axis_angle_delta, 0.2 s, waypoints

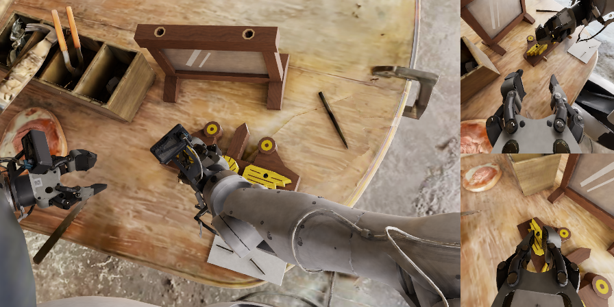R 395 182 70, 50 76 -42, 83 -55 -1, 14. L 296 316 133, 56 -67 -49, -77 -64 0, 49. Camera 179 -161 851, 26 30 -92, 27 -94 -23

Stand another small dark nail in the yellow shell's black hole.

right position: -0.1 0.0 -0.1; rotation: -0.85 0.48 0.22 0.3
left position: 0.0 0.0 -0.1; rotation: 0.97 -0.21 0.15 0.6; gripper: 5.0
